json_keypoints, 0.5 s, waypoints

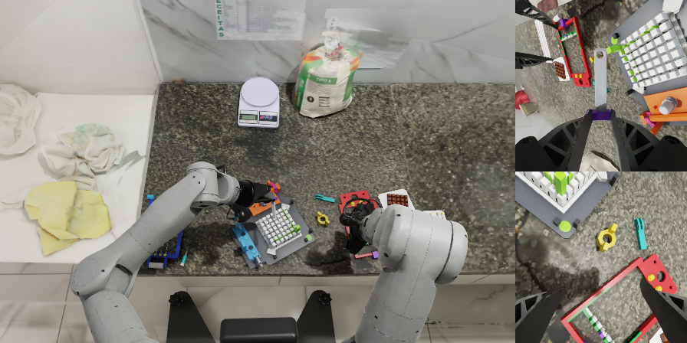R 409 -283 121, 36 16 -92, 88 -40 27, 80. L 472 -55 195, 17 -70 -69, 8 71 -70, 23. Camera 8 12 1236, 47 -2 -88, -2 -100 2
{"right": {"points": [366.6, -302.4, 231.4, 365.5, -263.2, 107.5, 453.0, -303.2, 134.3]}, "left": {"points": [450.7, 30.1, 278.0, 473.3, -39.5, 180.5, 469.8, -69.6, 210.5]}}

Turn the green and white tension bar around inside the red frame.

{"right": {"points": [379.2, -340.8, 208.6, 372.5, -297.2, 86.3, 430.3, -378.2, 95.1]}, "left": {"points": [450.9, 30.2, 277.8, 473.0, -43.4, 184.3, 470.4, -65.3, 206.1]}}
